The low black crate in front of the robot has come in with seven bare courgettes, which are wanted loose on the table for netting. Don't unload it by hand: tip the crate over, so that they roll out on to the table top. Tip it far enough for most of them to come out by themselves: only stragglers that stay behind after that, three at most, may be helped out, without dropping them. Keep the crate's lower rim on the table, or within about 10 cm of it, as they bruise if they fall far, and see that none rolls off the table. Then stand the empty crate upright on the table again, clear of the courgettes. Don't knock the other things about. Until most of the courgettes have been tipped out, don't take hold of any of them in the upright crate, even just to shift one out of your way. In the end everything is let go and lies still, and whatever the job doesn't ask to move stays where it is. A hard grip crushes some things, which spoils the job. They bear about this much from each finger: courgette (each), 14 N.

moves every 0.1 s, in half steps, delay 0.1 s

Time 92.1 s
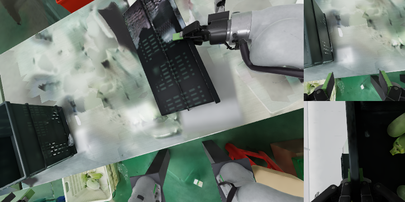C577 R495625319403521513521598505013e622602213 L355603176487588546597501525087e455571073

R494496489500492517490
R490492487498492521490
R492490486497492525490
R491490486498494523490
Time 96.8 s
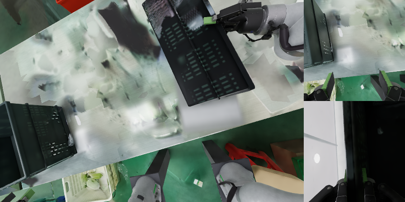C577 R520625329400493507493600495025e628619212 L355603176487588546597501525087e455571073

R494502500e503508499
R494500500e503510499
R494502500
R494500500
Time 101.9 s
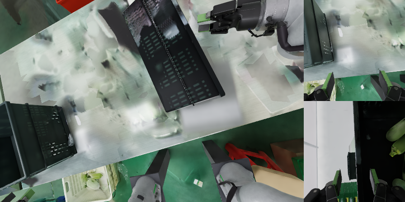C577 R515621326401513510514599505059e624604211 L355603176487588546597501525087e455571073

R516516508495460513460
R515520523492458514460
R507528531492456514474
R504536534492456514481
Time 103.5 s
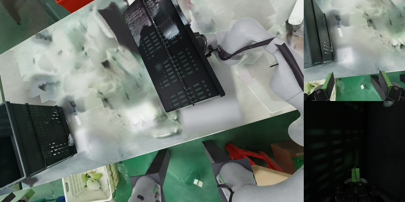C577 R480637311412459475461591486000e604633232 L355603176487588546597501525087e455571073

R412506457492500503500e469482514
R435498468492502505500e474474511
R457480479494500504500
R469462479497498503500
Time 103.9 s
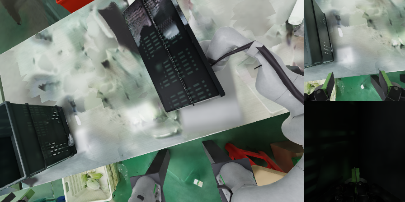C577 R467636306415452478454587483000e599633234 L355603176487588546597501525087e455571073

R480432479498494506500
R484400481498492512500e488448504
R485370479496492520500e485444505
R486340480497490525500
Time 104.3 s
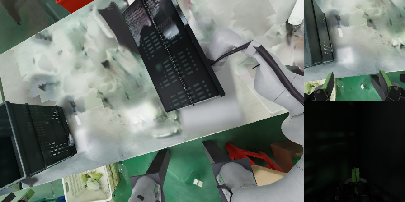C577 R467636306416450479453586482000e598632234 L355603176487588546597501525087e455571073

R494320483497488531500
R506298485494486536500
R523278490491486544500e491458501
R542260497490486552500e494458500
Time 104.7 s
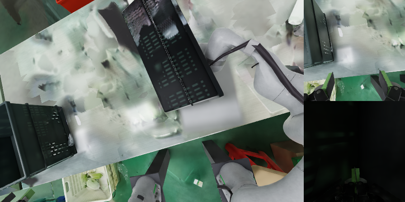C577 R466635307416449481452586481000e597630235 L355603176487588546597501525087e455571073

R558250499491484557500
R567248498493482557500
R575250499493482557500
R584250500492482559500
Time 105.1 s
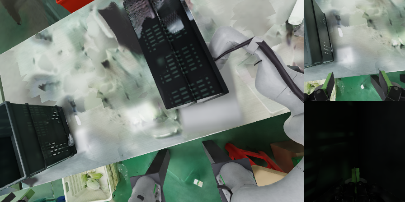C577 R470627310422439484443579478000e597629235 L355603176487588546597501525087e455571073

R595246505491482563500e504468495
R606242509490480565500e506468496
R500500500500500500500
R500500500500500500500
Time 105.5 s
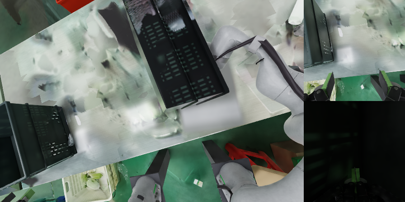C577 R473626312425435487439576477000e597629235 L355603176487588546597501525087e455571073

R508456497499496508500
R501444496501496509500
R493450491501494509500
R491452490501494509500
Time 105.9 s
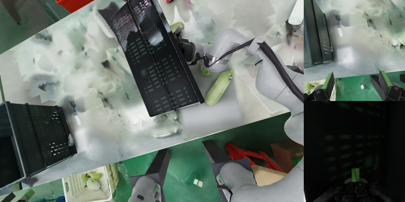C577 R474631313423437489440577478000e598630235 L355603176487588546597501525087e455571073

R491452490501494509500
R491452490501494509500
R491452490501494509500
R491452490501494509500
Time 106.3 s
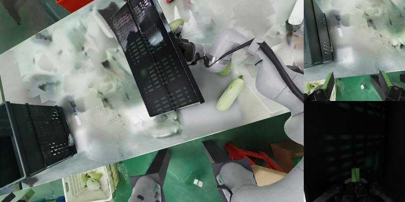C577 R474631313423437489440577478000e598630235 L355603176487588546597501525087e455571073

R491452490501494509500
R491452490501494509500
R493452491501494509500
R497452492501494509500e495490502
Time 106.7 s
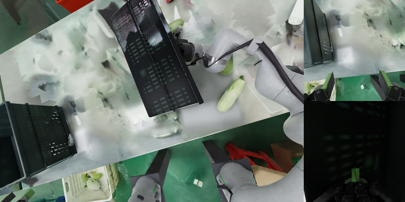C577 R473631313424437488440577478000e597631235 L355603176487588546597501525087e455571073

R498452493501496509500e496490500
R500452496502496507500
R501452496502496507500
R503452497502496507500
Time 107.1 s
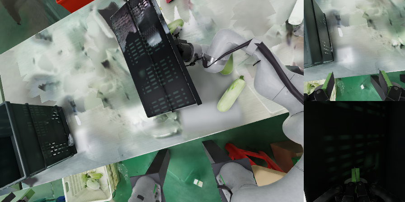C577 R472631312424436488440577477000e597631235 L355603176487588546597501525087e455571073

R505452498501496509500
R505452498501496509500
R510488497502496501500
R513522499502494494500
R532544506505498481500
R550564515509502467500e517446489
R579570529512506447500e534408479
R600576535517508429500
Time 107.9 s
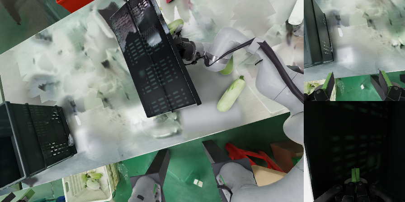C577 R476630314423438487440578480000e598629234 L355603176487588546597501525087e455571073

R617564541519512413514
R629554544519518402508
R615526541519524400540
R500500500500500500531
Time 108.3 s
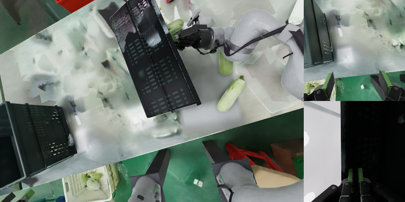C577 R488628319411456485457590491010e603617231 L355603176487588546597501525087e455571073

R500500500500500500535
R501490498496498509521
R506492502497500507508
R514490508500502506500
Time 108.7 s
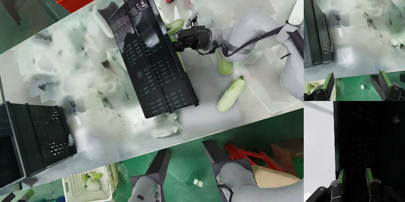C577 R485630318410459484460591492043e603617231 L355603176487588546597501525087e455571073

R516492508498502506500
R516492508498502506500
R529490513500508494505
R542490519503514482505
R555488524506520468509
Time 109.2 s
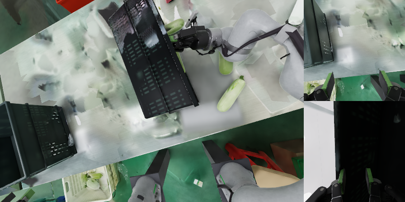C577 R485631318410459485460591492045e603616231 L355603176487588546597501525087e455571073

R564482523506524457505
R564478518506524451510
R554508510502526439505
R548550510498528433506
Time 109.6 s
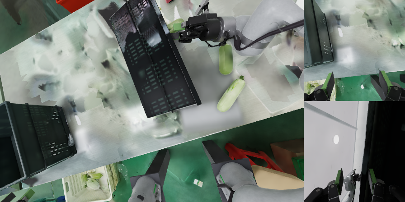C577 R492619322406468490467595501055e607608226 L355603176487588546597501525087e455571073

R555550513498530435500
R557538514496532438500
R559528514498534439500
R559528514497528452500
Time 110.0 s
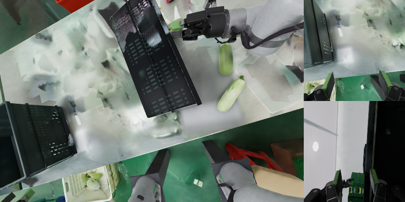C577 R492618322400492498491599506059e606591219 L355603176487588546597501525087e455571073

R561528515496522466500
R562534518493518478500
R560558523492516482500
R561574526491516484500
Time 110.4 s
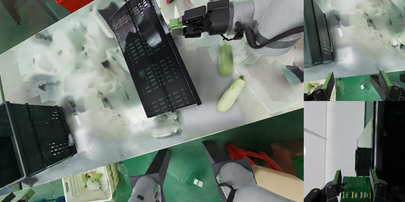C577 R491612320400502502502600509059e603581213 L355603176487588546597501525087e455571073

R560574528491516484500
R554564525492514486500
R538542517495510490500
R518520509499506491500
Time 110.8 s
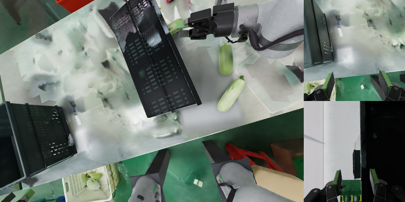C577 R498620323400506507506600505059e604581212 L355603176487588546597501525087e455571073

R501504503500502494500
R492498499
R492498499
R493500502
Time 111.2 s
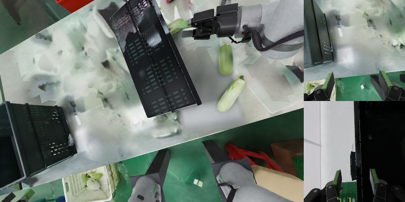C577 R499621323401510509510599505059e604579210 L355603176487588546597501525087e455571073

R497502503
R498502506
R498502506
R499498504
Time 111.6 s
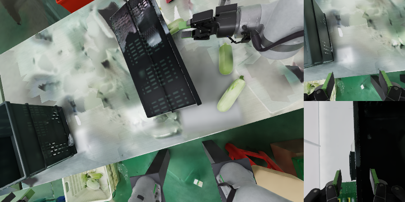C577 R499621323401511509511599504059e603579210 L355603176487588546597501525087e455571073

R499496504
R499494504
R500494504
R500494504
R474500494
R448506484
R426512475502498501500
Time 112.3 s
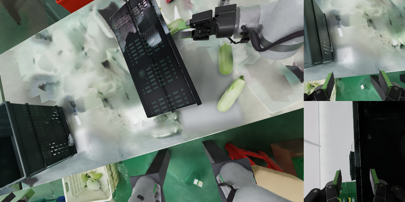C577 R498621323401510509511599504059e602579211 L355603176487588546597501525087e455571073

R412518468
R410520461507498498500
R413520460507498498500
R433518463508498501500
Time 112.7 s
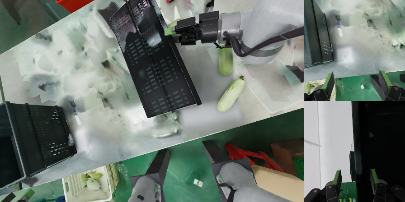C577 R485623319401511508511599503059e599578213 L355603176487588546597501525087e455571073

R451514470506500500500
R471510480508500501481
R482508485507500503481
R488506487507500503460
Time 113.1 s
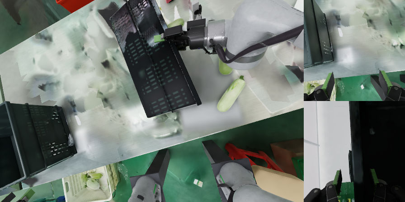C577 R477625316401512507512599503050e596578214 L355603176487588546597501525087e455571073

R485508483506500502460
R485508483506498502461
R485502483507498503477
R496494488504496512486
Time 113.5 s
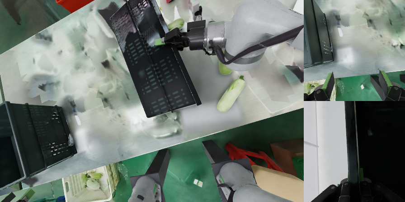C577 R477626316401513509513599503014e596578214 L355603176487588546597501525087e455571073

R507492492499496519486
R511494494497496525486e531532514
R517494496495496530490
R545494507493496534490
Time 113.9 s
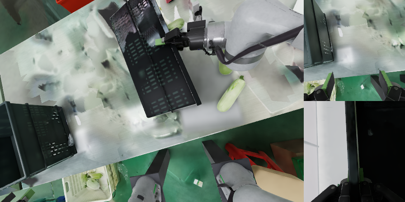C577 R477626316401512509512599503015e597579214 L355603176487588546597501525087e455571073

R573494518493496534485
R598498530492498538483
R617504537491498539482
R624510540489500539482
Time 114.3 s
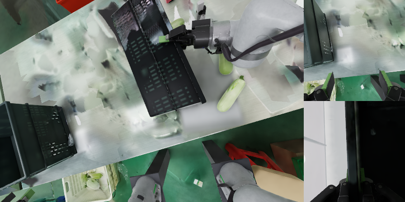C577 R482625318400503507503600500018e600582215 L355603176487588546597501525087e455571073

R623518542489500539482
R618522539491500535490
R610524536490500532490
R595522531492500527490
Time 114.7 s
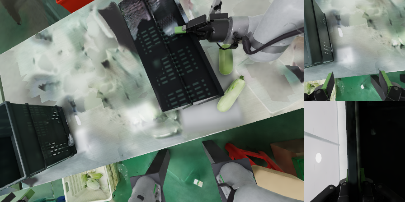C577 R497622324401488507487599495018e607589216 L355603176487588546597501525087e455571073

R584520526493500523490
R562520518496500516490
R543520510498500510490
R530520505500500506490
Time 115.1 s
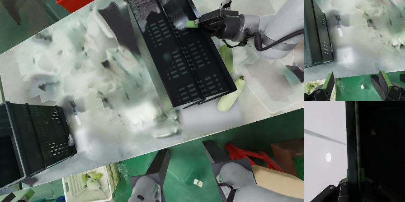C577 R506622327403479508478597491018e610594218 L355603176487588546597501525087e455571073

R523520502
R519518501
R516518498
R510516495500498504484
